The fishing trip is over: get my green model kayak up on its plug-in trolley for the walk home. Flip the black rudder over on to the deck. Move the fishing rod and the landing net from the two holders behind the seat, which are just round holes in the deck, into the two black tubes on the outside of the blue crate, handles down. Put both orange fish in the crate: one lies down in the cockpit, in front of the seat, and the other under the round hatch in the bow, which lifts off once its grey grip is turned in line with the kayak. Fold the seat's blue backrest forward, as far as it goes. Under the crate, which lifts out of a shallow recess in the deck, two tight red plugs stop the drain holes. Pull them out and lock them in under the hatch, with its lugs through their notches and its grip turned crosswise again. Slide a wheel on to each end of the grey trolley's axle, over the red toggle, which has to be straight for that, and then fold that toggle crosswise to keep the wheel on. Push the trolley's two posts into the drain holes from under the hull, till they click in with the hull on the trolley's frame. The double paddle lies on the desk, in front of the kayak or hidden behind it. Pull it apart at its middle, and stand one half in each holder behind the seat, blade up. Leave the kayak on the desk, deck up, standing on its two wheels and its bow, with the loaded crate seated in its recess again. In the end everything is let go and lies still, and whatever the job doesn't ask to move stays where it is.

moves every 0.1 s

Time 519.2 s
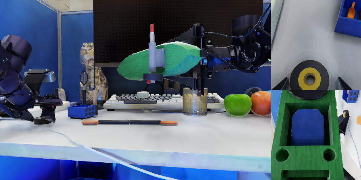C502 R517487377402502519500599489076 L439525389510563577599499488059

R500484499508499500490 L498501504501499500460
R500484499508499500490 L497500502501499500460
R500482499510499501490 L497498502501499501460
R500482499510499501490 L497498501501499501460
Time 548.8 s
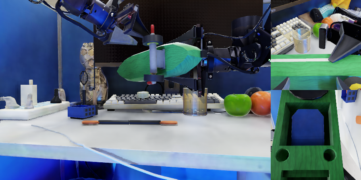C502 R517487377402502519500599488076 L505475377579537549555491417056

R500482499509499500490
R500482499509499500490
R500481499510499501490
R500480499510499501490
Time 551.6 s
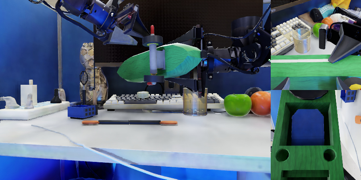C502 R517487377402503519500599487076 L505475377579537548555491417056

R500481499510499501490
R500481499509499501490
R500481499509499501490
R500482499509499500490
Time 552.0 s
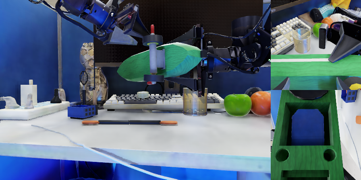C502 R517487377402502519500599488076 L505475377579537548555491417056

R500482499509499500490
R500482499509499501490
R500481499510499501490
R500481499510499501490
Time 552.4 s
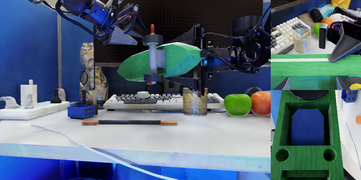C502 R517487377402502519500599488076 L505475377579537548555491417056

R500482499509499500490
R500482499509499500490
R500483499509499500490
R500481499510499501490
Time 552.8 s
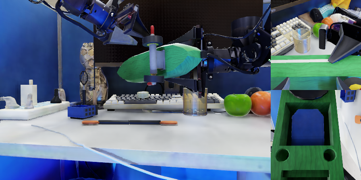C502 R517488377402503519500599487076 L505475377579537548555491417056

R500481499510499501490
R500481499510499501490
R500482499509499500490
R500482499509499500490
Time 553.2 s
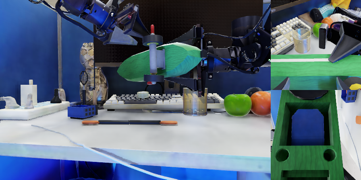C502 R517487377402502519500599488076 L505475377579537548555491417056

R500483499509499500490
R500481499510499501490
R500480499510499501490
R500481499510499501490
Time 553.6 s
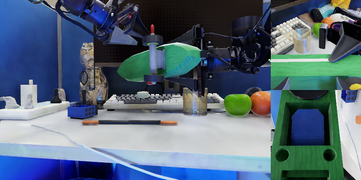C502 R517487377402502519500599488076 L505475377579537548555491417056

R500482499509499501490
R500482499509499500490
R500483499509499500490
R500483499509499500490
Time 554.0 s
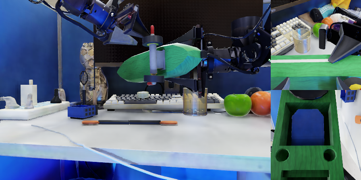C502 R517488377402503519500599487076 L505475377579537548555491417056

R500481499510499501490
R500481499510499501490
R500481499510499501490
R500482499509499500490
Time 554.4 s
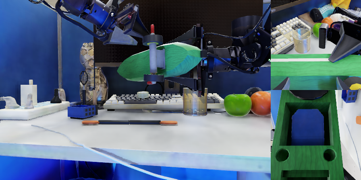C502 R517487377402502519500599488076 L505475377579537548555491417056

R500483499509499500490
R500483499509499501490
R500481499510499501490
R500481499510499501490
